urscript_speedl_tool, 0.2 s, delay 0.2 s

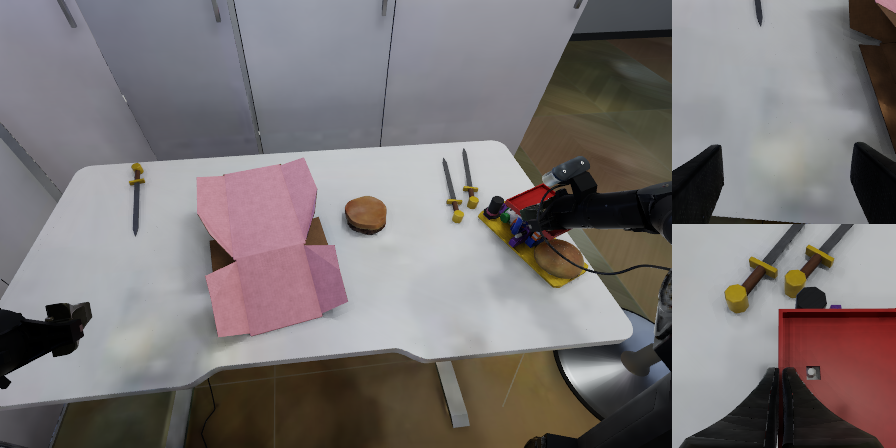R 376 498 459, -32 73 61, 89 0 46, 2. L -349 391 187, -14 70 70, 98 1 19, 70. Camera 607, 0 76 65, 100 0 0

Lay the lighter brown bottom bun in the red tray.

speedl(in_tool([0.000, 0.000, 0.000, 0.00, 0.00, 0.00]), a=5) # right
rq_move(220) # right
speedl(in_tool([0.000, 0.000, 0.000, 0.00, 0.00, 0.00]), a=5) # left
rq_move(75) # left
